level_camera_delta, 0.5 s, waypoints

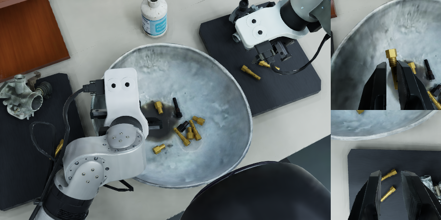R 158 560 330, -39 92 -6, -39 -11 91, 21. L -63 582 254, -5 66 75, 100 -1 7, 9. Camera 690, 0 93 37, 100 0 0

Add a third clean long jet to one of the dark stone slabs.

R454493458502451498501 L427463499505505501491
